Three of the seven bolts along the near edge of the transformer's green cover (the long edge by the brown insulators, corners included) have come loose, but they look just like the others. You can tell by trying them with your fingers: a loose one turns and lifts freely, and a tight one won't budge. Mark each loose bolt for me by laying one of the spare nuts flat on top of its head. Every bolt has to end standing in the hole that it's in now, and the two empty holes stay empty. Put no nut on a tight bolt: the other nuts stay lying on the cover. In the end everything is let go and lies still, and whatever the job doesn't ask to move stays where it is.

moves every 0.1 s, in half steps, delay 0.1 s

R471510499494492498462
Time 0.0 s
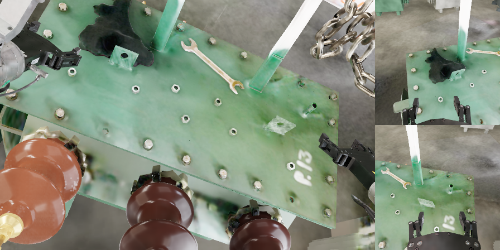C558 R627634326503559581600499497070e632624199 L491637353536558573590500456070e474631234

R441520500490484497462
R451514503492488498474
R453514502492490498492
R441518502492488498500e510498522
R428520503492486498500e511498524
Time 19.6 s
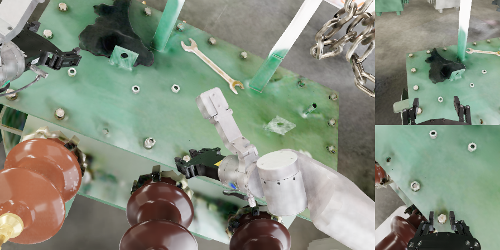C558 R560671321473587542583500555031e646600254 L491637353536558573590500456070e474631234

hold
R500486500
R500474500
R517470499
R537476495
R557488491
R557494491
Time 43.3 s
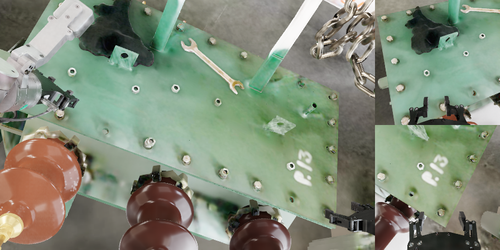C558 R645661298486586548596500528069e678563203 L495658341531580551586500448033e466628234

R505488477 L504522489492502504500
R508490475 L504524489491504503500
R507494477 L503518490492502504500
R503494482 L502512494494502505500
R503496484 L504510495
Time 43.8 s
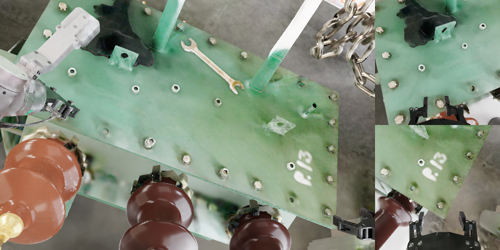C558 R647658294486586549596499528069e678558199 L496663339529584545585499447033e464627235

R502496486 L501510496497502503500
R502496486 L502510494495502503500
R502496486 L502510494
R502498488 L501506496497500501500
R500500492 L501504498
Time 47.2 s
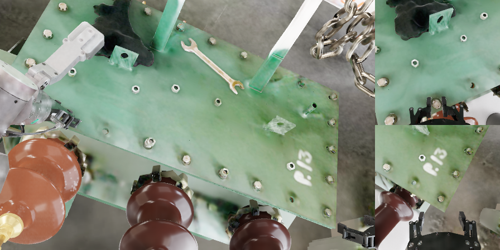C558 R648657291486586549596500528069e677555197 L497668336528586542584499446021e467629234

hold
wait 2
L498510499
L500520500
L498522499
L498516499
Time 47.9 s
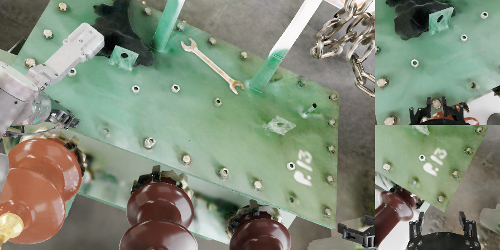C558 R648657291486586549596500528069e677555197 L497670336528586542584499446021e468629234

L498508499500500500514
L498504499500500500512
L498502499500500500509
hold
hold
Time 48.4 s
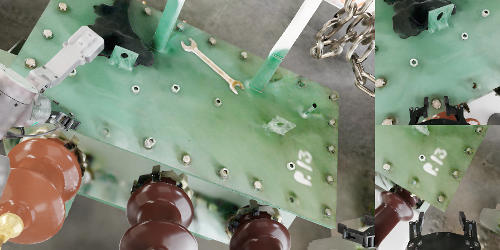C558 R648657291486586549596500528069e677555197 L497671336528586542584499445031e468629233

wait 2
L497486501
L499472502
L502470528
L505478550502498501500
L507488565
L508492568
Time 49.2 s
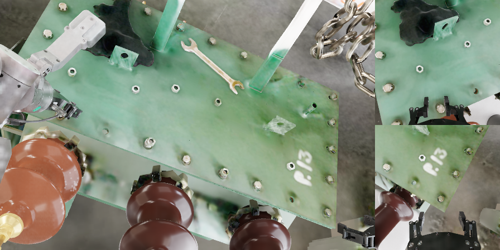C558 R648657291486586549596500528069e677555197 L497667342528587542584499446031e467628240

L506494561500498500500
L504494539
L505496531
L505498531
L505496531
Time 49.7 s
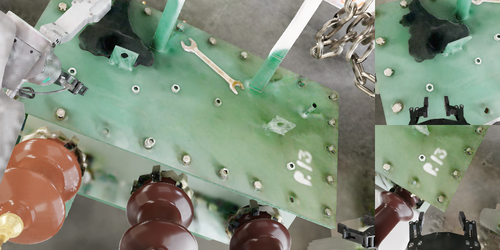C558 R648657291486586549596500528069e677555197 L498666353527587542585499447031e469627251

L505496525502498501500
L504498520
L505498516
L503498516
L503498516
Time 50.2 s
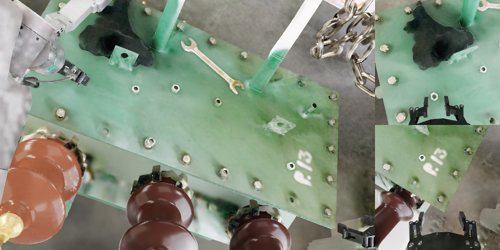C558 R648657291486586549596500528069e677555197 L499666358527587542586499448031e471626255

L503498516
L503496511
L502496507
L501498503
hold
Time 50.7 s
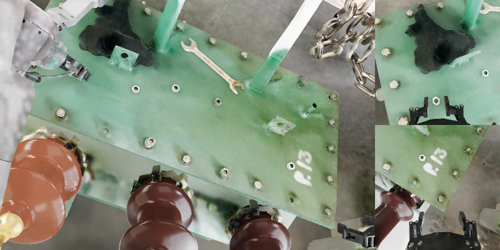C558 R648657291486586549596500528069e677555197 L499666360527587542586499448031e472626257

hold
L501510503
L503522503
L502524501
L501522498
L498514499
L501512498
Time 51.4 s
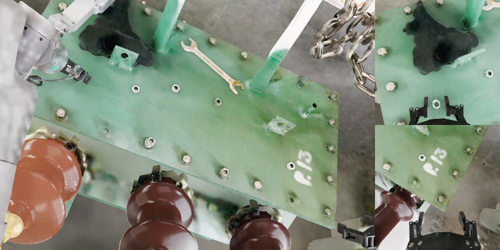C558 R648657291486586549596500528069e677555197 L500670361527586543585499448031e474627256

L500506500500498500476
L500504500500500500476
L498500499500500500485
L498500499500500500493
L498500499500500500492
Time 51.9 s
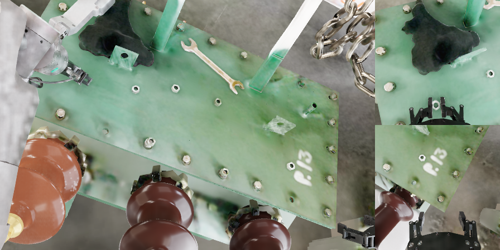C558 R648657291486586549596500528069e677555197 L500671361527586543585499448016e475627256

L498500499500500500492
L498484499
L498466499
L499474502
L501488504
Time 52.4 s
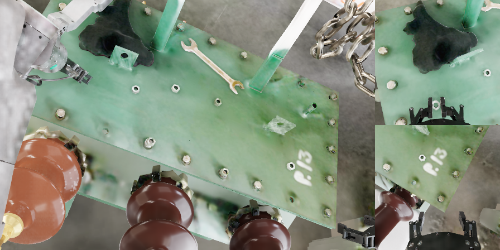C558 R648657291486586549596500528069e677555197 L499668360527586542586499448016e473627256

hold
hold
L498492479
L497484457
L493492437499502502490
L489500427
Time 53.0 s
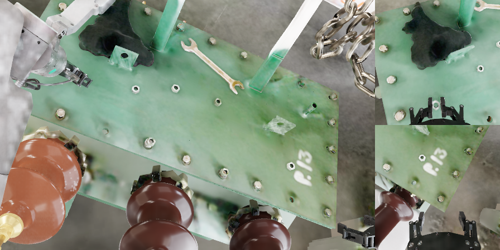C558 R648657291486586549596500528069e677555197 L499665355527586543585500448016e471627252

L491504434
L491506441498502499490
L496504446e482500450
L494504458
L493508470500502500490
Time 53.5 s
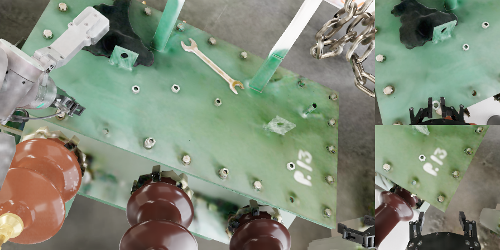C558 R648657291486586549596500528069e677555197 L498666340527587542584499446016e467628239

L495510475
L497514482
L500514494
L501510498e497498497
L499508497e494498498
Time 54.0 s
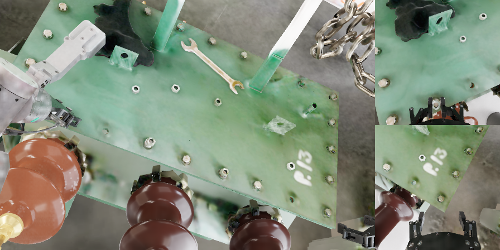C558 R648657291486586549596500528069e677555197 L497668336528586542584499445016e467629234

L497506497499500502517
L499504497499502502517
L501504498500502500514
hold
hold
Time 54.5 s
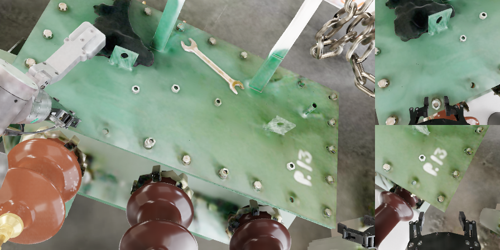C558 R648657291486586549596500528069e677555197 L497668336528586542583500445031e466628234

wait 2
L498486499
L500470500
L499474504
L501488504
hold
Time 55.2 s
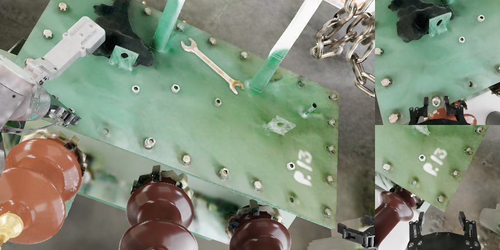C558 R648657291486586549596500528069e677555197 L497665336528586542583500445031e465628235

hold
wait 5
L490484484500500500538
L480468469500500500538
L471460459500498500526
L470460457500498500508
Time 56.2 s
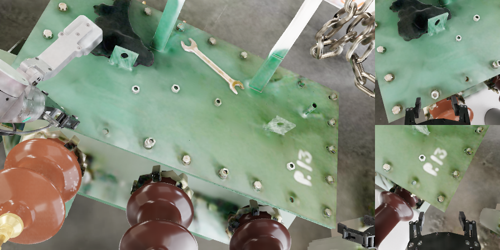C558 R648657291486586549596500528069e677555197 L495660332528587541583500444065e464628233

L481476475
L488496492
L497502497
L496502499
L496502499
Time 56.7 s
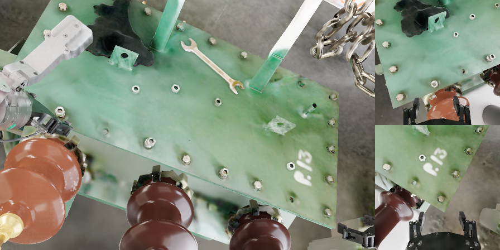C558 R648657291486586549596500528069e677555197 L492656328529586542583500444069e464627229

L496502499
L496502499
L496502499
hold
hold
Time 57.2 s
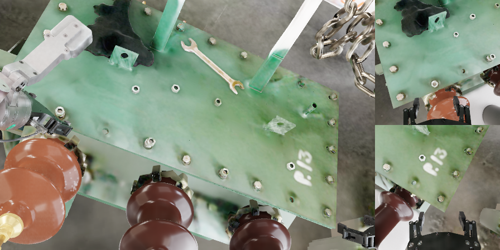C558 R648657291486586549596500528069e677555197 L492656328528586542583500445069e464627229

hold
hold
hold
hold
hold
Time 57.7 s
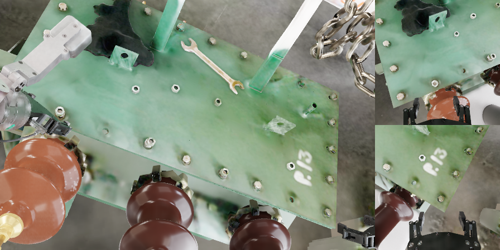C558 R648657291486586549596500528069e677555197 L492656328528586542583500445069e464627228

done
